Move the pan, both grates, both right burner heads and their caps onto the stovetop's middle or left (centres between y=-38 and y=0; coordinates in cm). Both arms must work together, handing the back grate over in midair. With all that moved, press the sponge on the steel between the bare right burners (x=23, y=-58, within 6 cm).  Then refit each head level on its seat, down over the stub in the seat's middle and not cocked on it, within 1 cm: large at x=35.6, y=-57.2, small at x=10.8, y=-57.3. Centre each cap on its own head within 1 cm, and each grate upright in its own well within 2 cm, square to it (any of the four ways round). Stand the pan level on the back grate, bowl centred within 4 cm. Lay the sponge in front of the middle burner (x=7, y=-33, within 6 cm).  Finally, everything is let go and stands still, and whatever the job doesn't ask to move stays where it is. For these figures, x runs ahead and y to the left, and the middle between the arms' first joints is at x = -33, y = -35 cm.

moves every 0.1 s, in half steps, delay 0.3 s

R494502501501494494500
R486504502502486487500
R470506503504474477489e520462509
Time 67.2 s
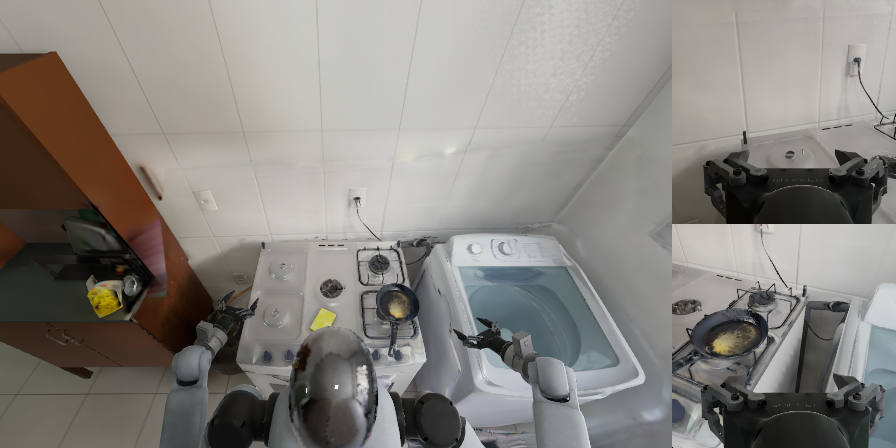C546 R617741358469557576592498539102e616705215 L418737386526525593596501472102e403748230

R462508505505466471489e523458514
R454514502504458465482
R450512507507454460488
R446512508507454458483
R444512506507454458488
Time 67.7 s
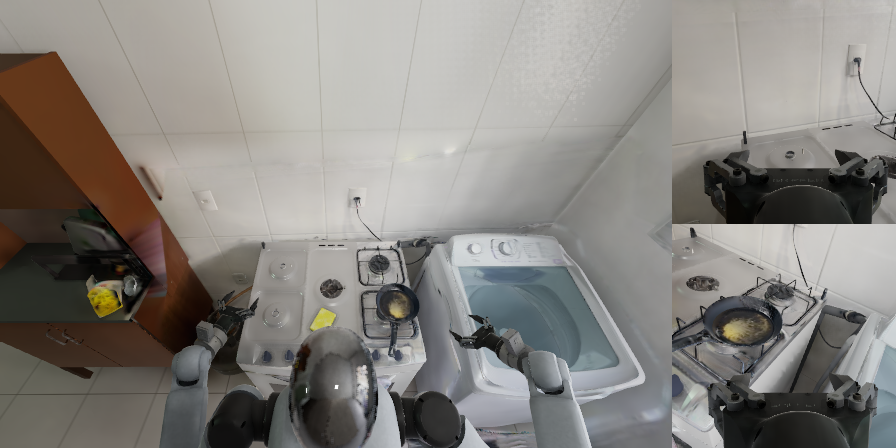C546 R611742359465562570577476559089e620700219 L418737386526525593596501472102e403748230

R444512506507452460481
R444512506507452460487
R446512508507454458479
R444512506507452458485
R444514506507452460476
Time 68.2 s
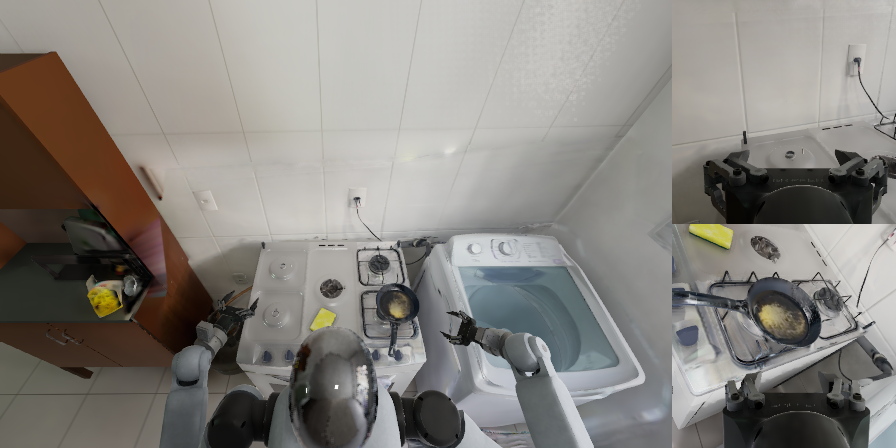C546 R598746361464572560532449580063e628696227 L418737386526525593596501472102e403748230

R446516508507452460483e533502559
R448518507505458462489e532504563
R449516511505462469500
R459516507502472479500
R470518505501482486500
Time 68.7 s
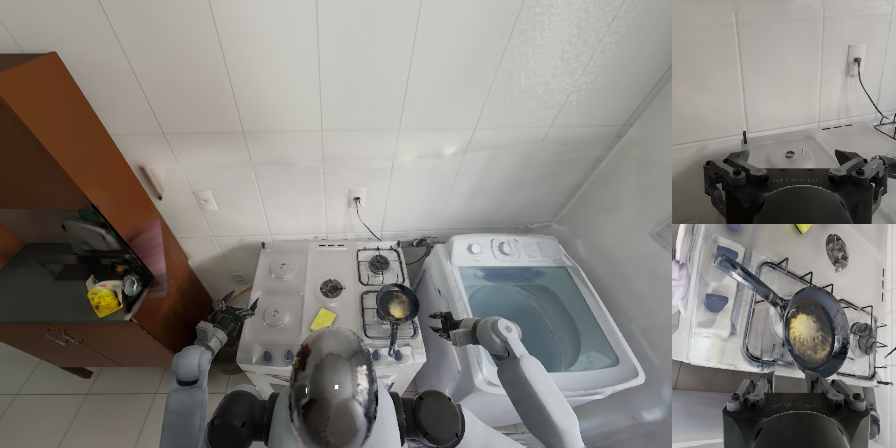C546 R587750363471581551477442579034e635694240 L418737386526525593596501472102e403748230

R484514501501490494500
R491506497
hold
hold
hold
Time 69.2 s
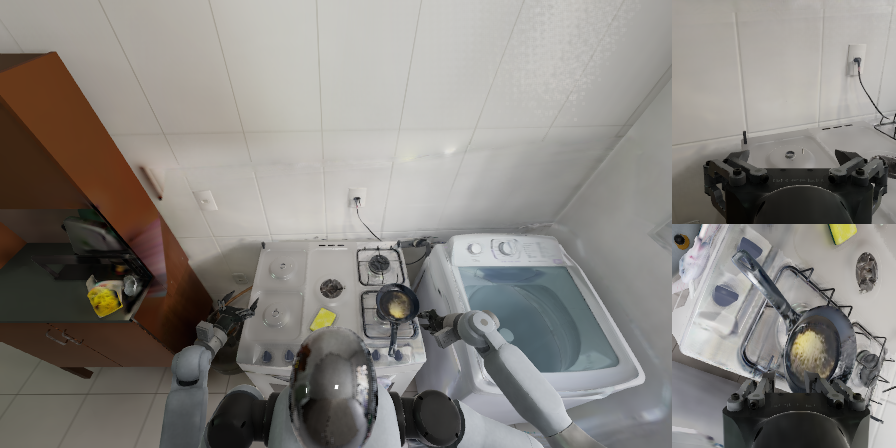C546 R580752365473583548459445573034e639693248 L418737386526525593596501472102e403748230

R496518503500506500500
R493534505500510500500
R481550507498508500500
R478560514498506500500
R479554516
R484546515
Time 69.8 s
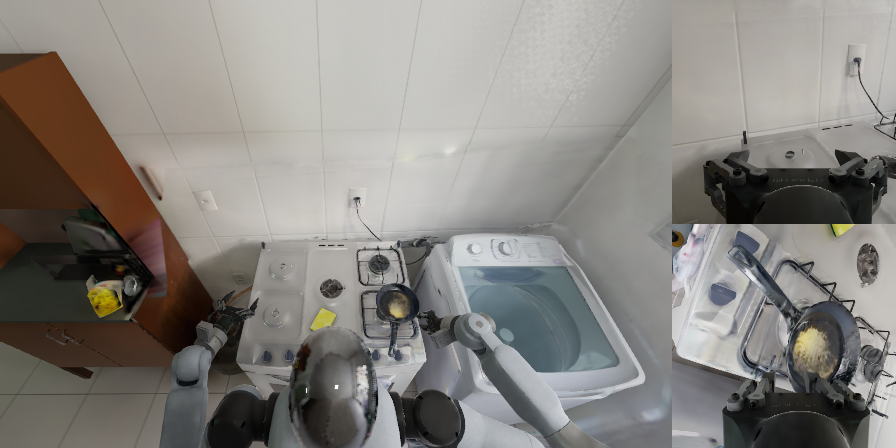C546 R580758367476583551464444575034e640692251 L418737386526525593596501472102e403748230

R491532516e508508535
R494526511e507510527
R496510511500500500467
R499504504500500498467
R500500502500500500478
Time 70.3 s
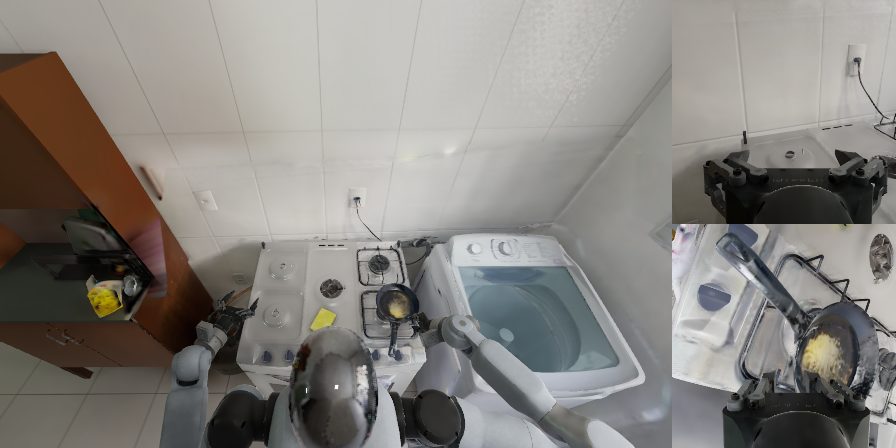C546 R576768371476583550465445576034e642691259 L418737386526525593596501472102e403748230

hold
hold
hold
hold
R498486500
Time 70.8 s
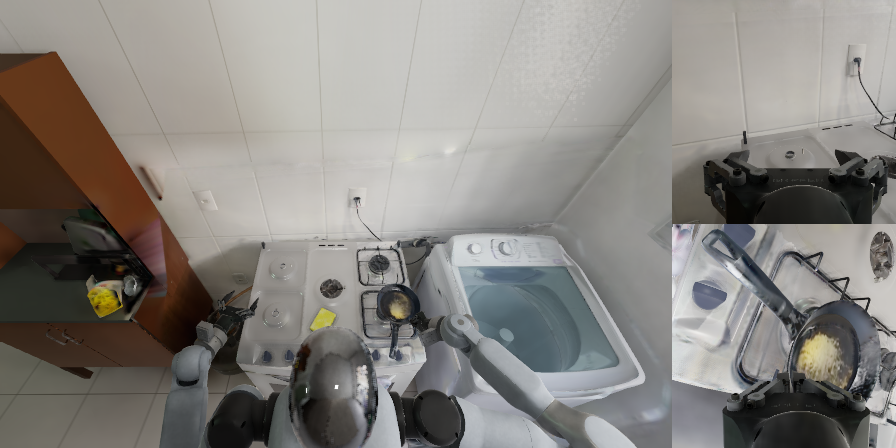C546 R576769372476583550465445575004e643692260 L418737386526525593596501472102e403748230

R496470503
R475460531502496500497
R451456558504494499498
R430466584506490499498
R418478598506488499498
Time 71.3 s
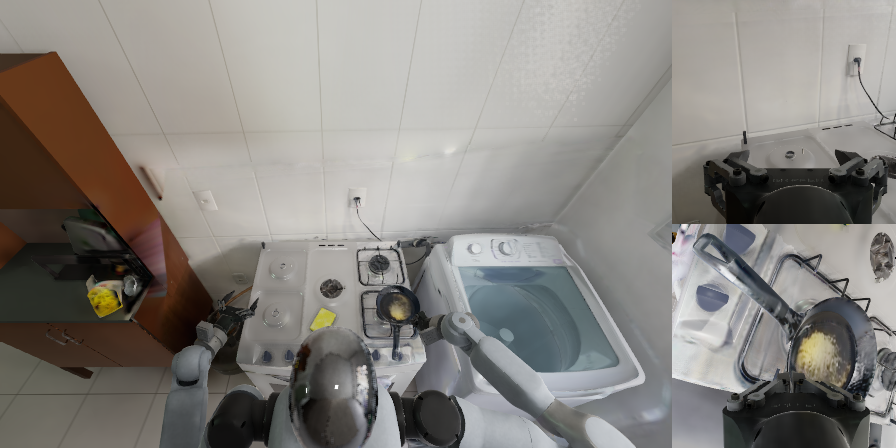C546 R575766372476585548465447577003e643691267 L418737386526525593596501472102e403748230

R413488603504488499498
R413490605504488499498
R413492605504488501498
R413492605504490501498
R413492605502490500498
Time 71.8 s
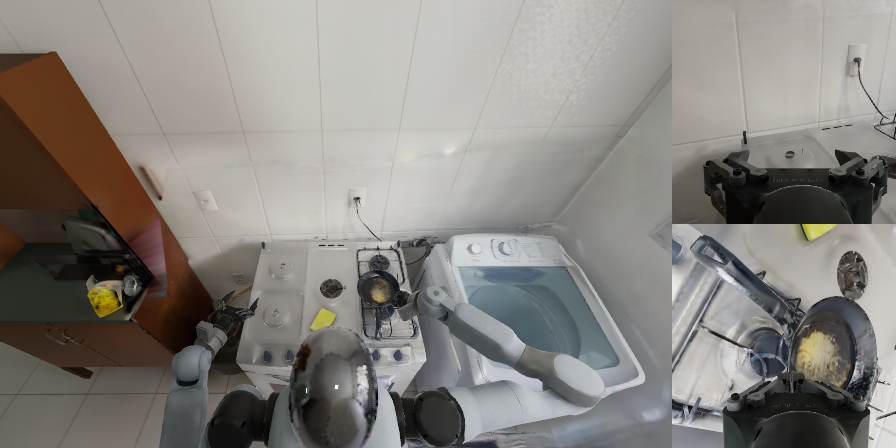C546 R555763394472584546457446573003e641688299 L418737386526525593596501472102e403748230

R411490605502490502498
R411490605504490501498
R413492605504490501498
R411490603504490501498
R411490605502490502498e408486586
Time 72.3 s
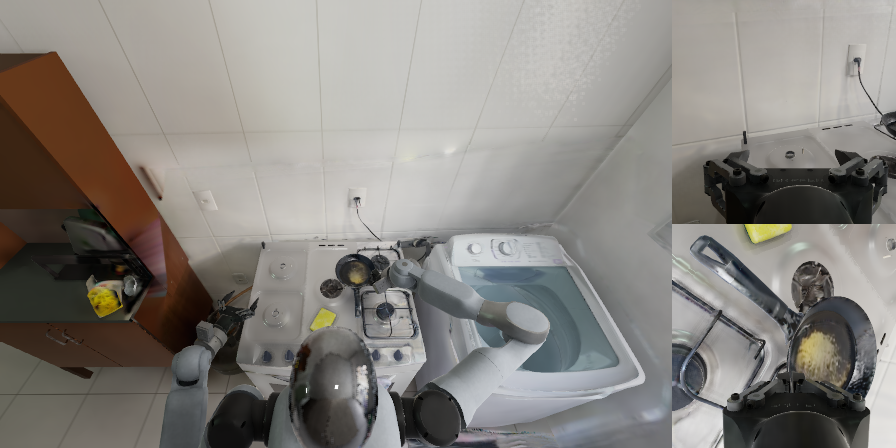C546 R533763418468584543450446568003e626685331 L418737386526525593596501472102e403748230

R421508593502492502498e411492573
R438526584504494501498
R463554553
R481570530
R492558512
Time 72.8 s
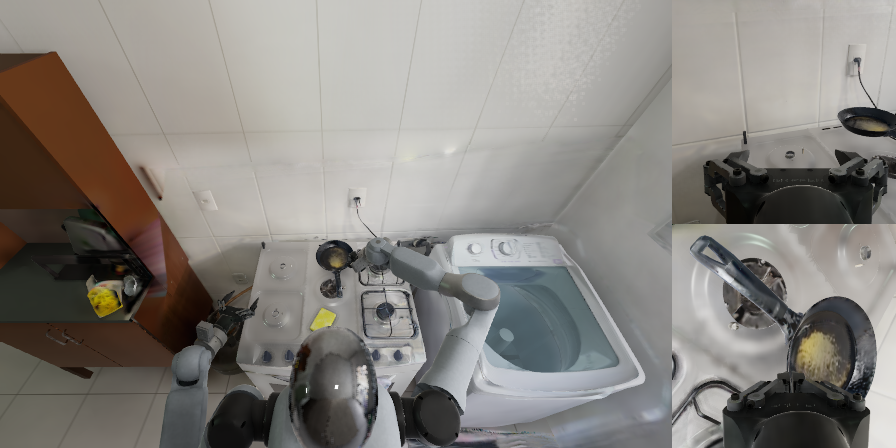C546 R512766440463584540444446563003e607685350 L418737386526525593596501472102e403748230

R493538505e485496509
R493520507e487484506
R497512509
R499508504
R498504500
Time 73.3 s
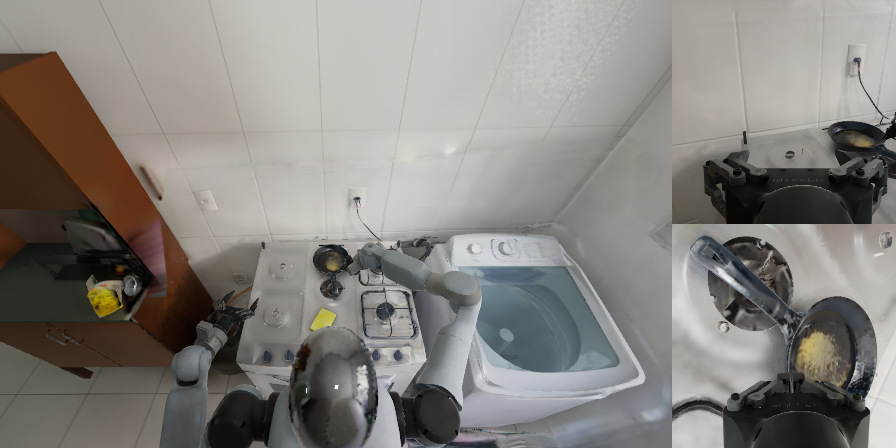C546 R510780443463584540445445563003e600689354 L418737386526525593596501472102e403748230

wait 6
R500502498500498500531
R500502498500498500531
R507482493500500500524
R514460489502500500507e516464489
R529432479e536448475
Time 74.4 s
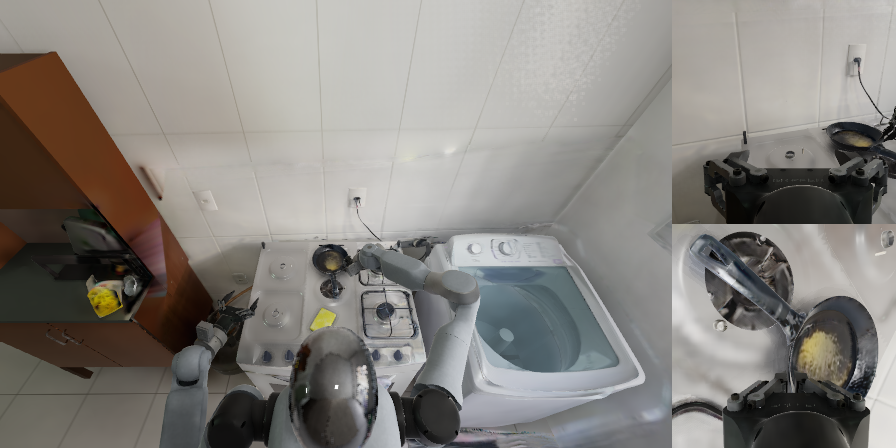C546 R510782443463584540444445562026e600687354 L418737386526525593596501472102e403748230

R543416470500502502500
R573418477495510507500
R598426489494518511500
R619444505491524516500
R624460510489526518500
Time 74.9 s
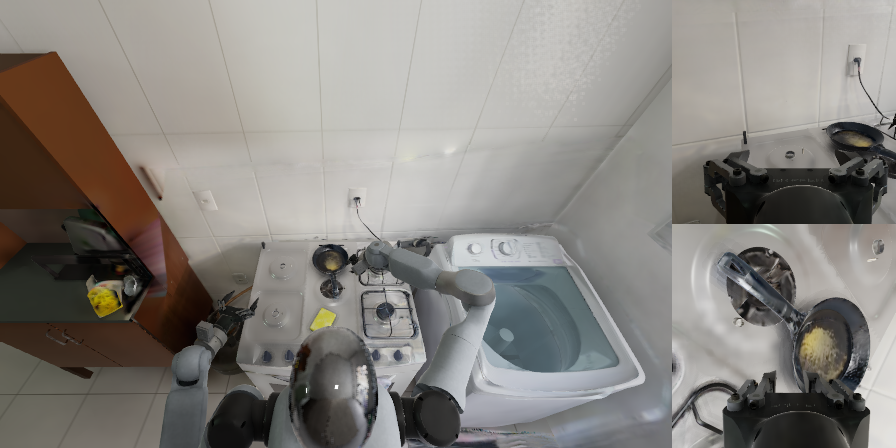C546 R519768436463584539446446565032e609681347 L418737386526525593596501472102e403748230

R634472521487530517500
R634474525487530517500
R634476531489532518500
R636480530489532518500
R625488526489528516500
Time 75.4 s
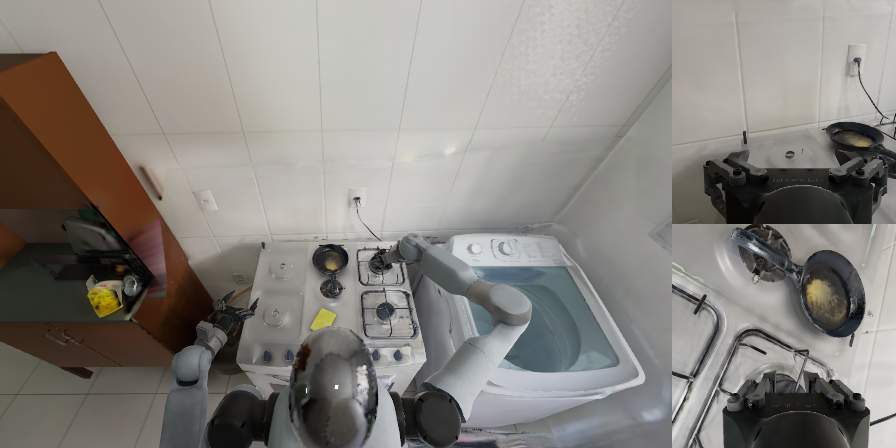C546 R550760438460584537471450582032e623680334 L418737386526525593596501472102e403748230

R612492527488526514500
R575500523494520511500
R547504522497514507500
R518502511499504504500
R503494508
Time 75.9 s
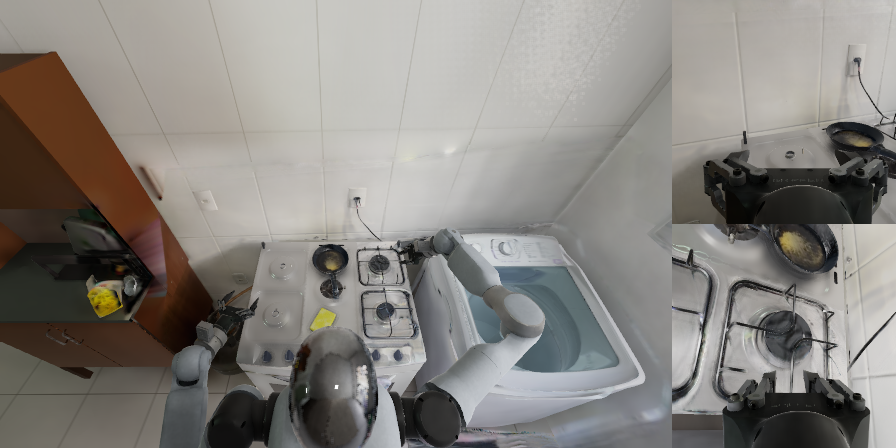C546 R578759443458582538498457590032e628682329 L418737386526525593596501472102e403748230

R499492504
R499492504
R498492502
R498492502
R498494502
R498496502
hold
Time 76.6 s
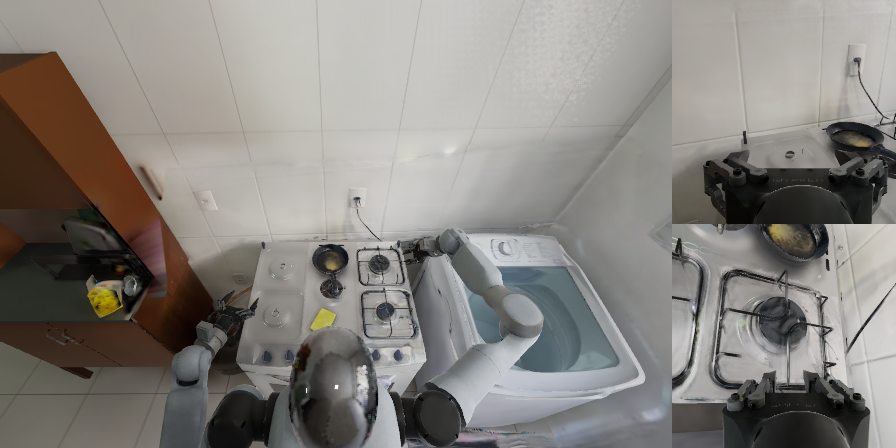C546 R580760445458582538500458591032e627684330 L418737386526525593596501472102e403748230

hold
R491514508
R482530513
R471554517
R467566522
R471564519
R479554516
R488540512
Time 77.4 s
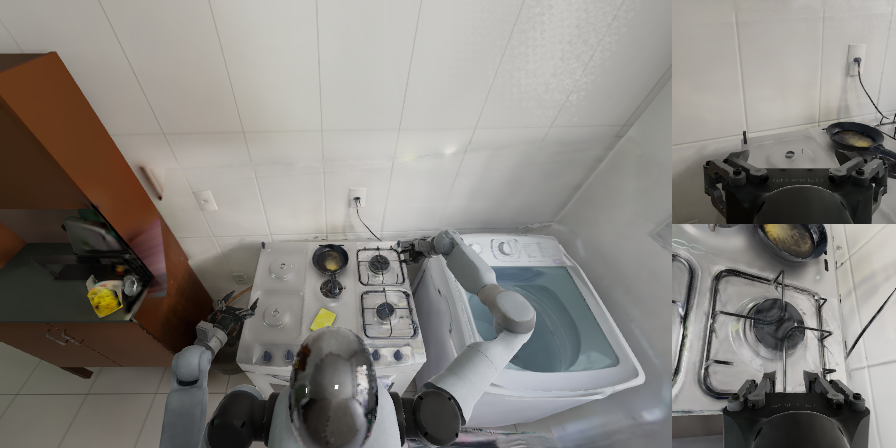C546 R575767449457581539500457590032e625686334 L418737386526525593596501472102e403748230

R492532510e481496520
R497520505500500498468e486488515
R502508502499500496468
R502500500500500500479
hold
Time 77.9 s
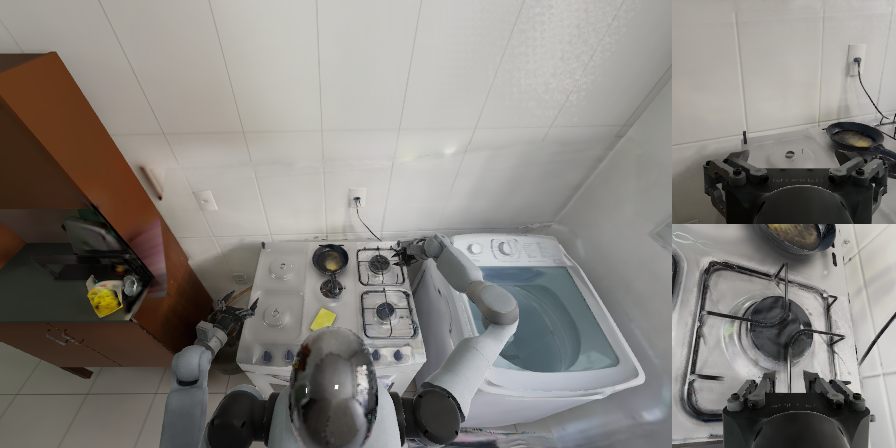C546 R571777452457582539500457590022e620688339 L418737386526525593596501472102e403748230

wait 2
R500484500 L514500510499508506500
R500464500 L528500517500514512500
R496430503 L549500534500526522485e399438547
R494406503 L567500547497536531485e365412575
R460406495 L577506555497544539477
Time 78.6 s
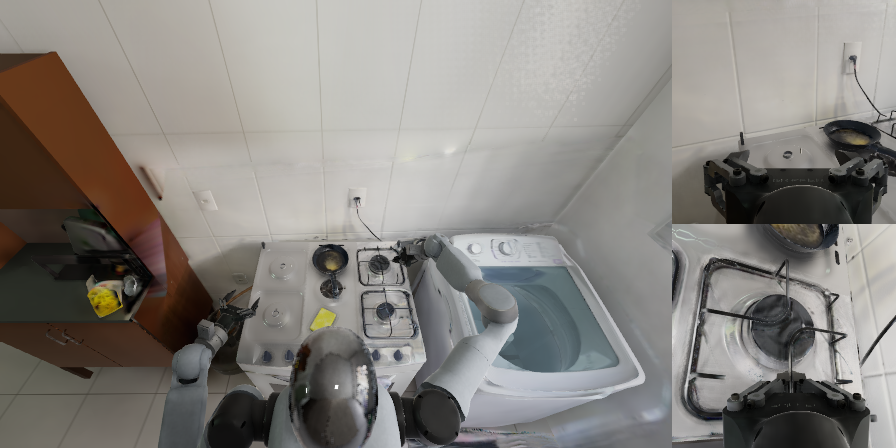C546 R571774451457582538499458591005e620686339 L420736388530526592594505468102e395743236

R432418484 L584502560497546541485
R394444466 L575502558499542539481
R380460463 L568500553498540535487e419330638
R370480456 L548506540497530527487e448334609
R364488457 L526504532500520522493
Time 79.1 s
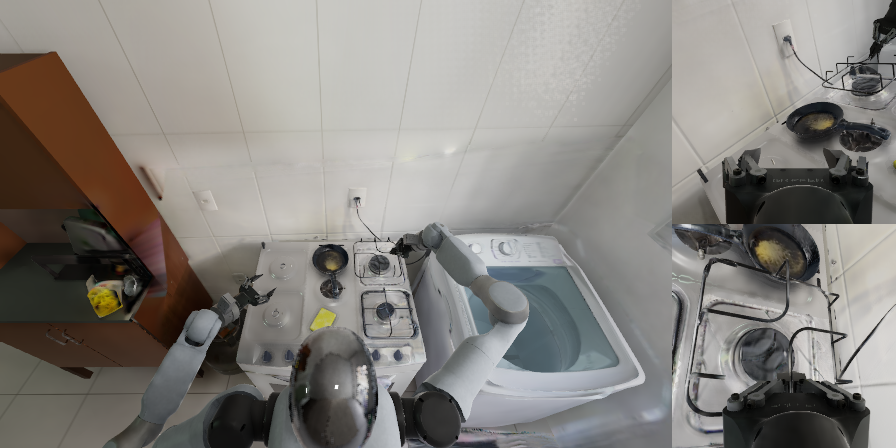C546 R560755449458582539501458591005e620679337 L442735401552541575568533435073e369719260

R364494455 L520508521499514514493
R366494455 L518502521500512512500
R379494459 L522504522498512513492
R389496461 L525506524499514516494
R422498473 L539504534500524522485
